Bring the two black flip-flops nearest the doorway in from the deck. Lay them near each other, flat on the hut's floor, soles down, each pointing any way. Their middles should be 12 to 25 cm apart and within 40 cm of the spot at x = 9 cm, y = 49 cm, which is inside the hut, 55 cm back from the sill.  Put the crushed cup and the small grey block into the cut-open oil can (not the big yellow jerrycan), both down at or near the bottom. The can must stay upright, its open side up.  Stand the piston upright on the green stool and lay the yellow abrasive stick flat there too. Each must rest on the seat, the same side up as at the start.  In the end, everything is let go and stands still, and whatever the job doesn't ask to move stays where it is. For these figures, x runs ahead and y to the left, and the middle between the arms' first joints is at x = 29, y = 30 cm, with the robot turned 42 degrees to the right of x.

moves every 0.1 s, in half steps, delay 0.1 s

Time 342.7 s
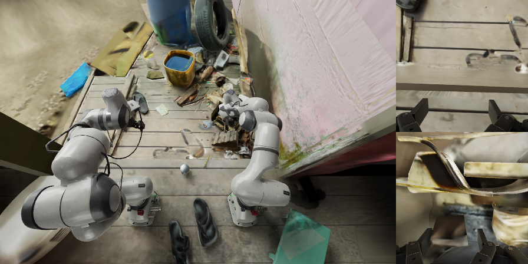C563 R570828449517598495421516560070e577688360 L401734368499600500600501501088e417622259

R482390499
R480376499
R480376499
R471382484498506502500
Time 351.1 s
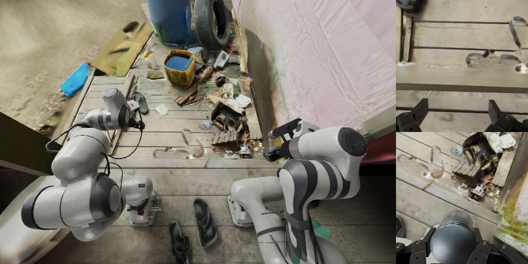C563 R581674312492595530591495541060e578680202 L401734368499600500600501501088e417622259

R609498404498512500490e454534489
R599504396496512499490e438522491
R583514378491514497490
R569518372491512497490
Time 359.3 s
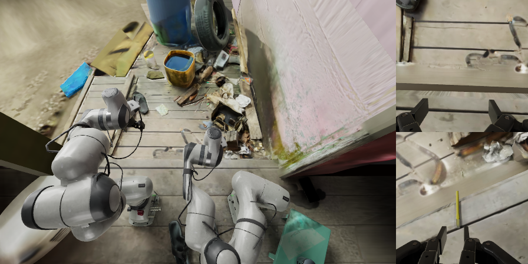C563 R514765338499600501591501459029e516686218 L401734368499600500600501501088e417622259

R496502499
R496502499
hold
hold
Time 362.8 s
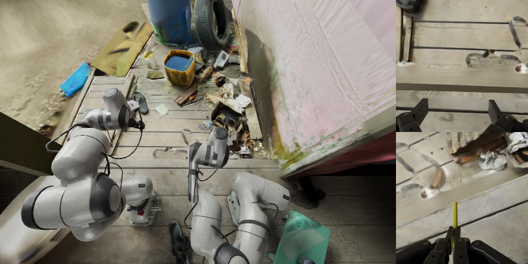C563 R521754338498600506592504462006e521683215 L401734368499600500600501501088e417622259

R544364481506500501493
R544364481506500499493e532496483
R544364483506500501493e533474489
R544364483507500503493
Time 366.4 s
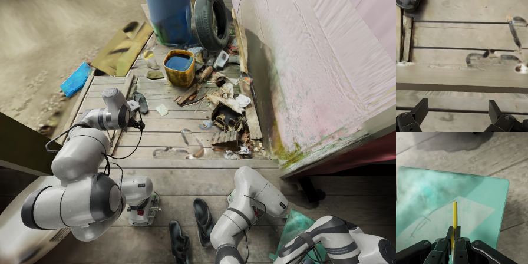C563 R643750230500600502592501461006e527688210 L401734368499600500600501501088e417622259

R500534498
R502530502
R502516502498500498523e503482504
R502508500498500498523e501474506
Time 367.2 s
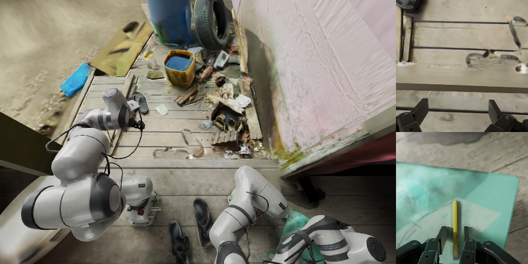C563 R643758229500600500592500461030e526682213 L401734368499600500600501501088e417622259

hold
hold
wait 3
R500478500
R500456500
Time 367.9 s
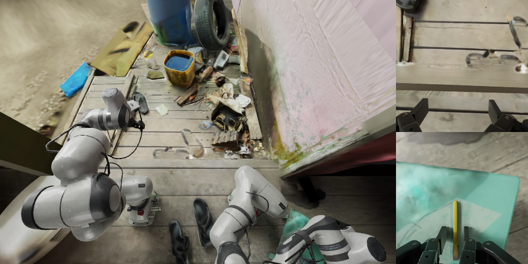C563 R643757229500600500592500461029e526681212 L401734368499600500600501501088e417622259

R500420500
R498404500
R498394498500500500540
R498398498500500500540e504462512
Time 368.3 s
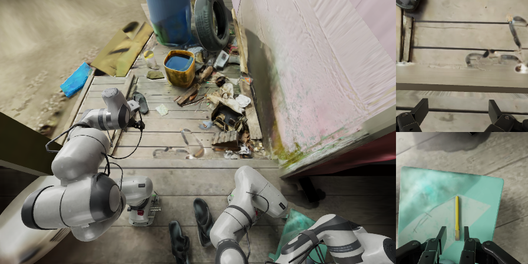C563 R644741229501600500592499461031e526678214 L401734368499600500600501501088e417622259

R498420500500498500540e506466511
R498440500498498502540
R498474500500500502536
R500494500500500500528
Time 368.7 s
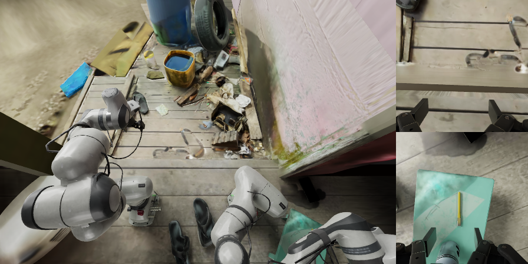C563 R644726229500600500592500461065e527672215 L401734368499600500600501501088e417622259

R498502498500500500518
R498502498500500500509
hold
hold
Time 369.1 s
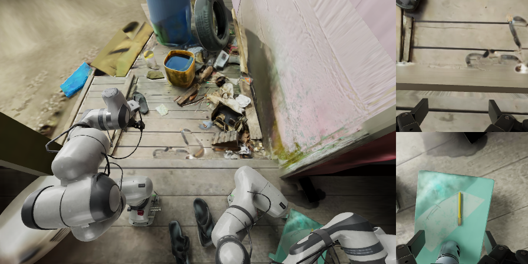C563 R644725229500600500592500461088e527672215 L401734368499600500600501501088e417622259

hold
hold
hold
hold
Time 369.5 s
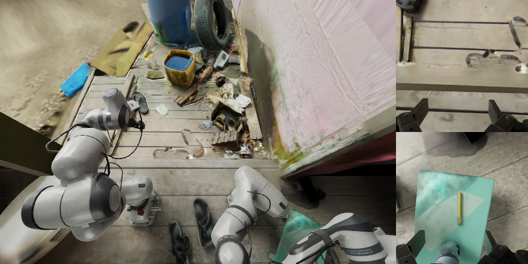C563 R643725229500600500592500461088e527672215 L401734368499600500600501501088e417622259

hold
hold
hold
hold
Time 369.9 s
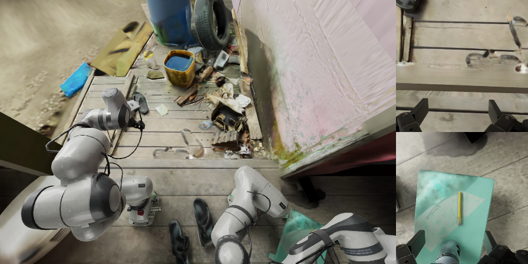C563 R643725229500600500592500461088e527672215 L401734368499600500600501501088e417622259

hold
hold
hold
hold
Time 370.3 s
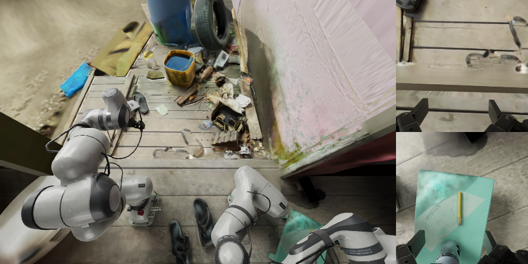C563 R643725229500600500592500461088e527672215 L401734368499600500600501501088e417622259

done
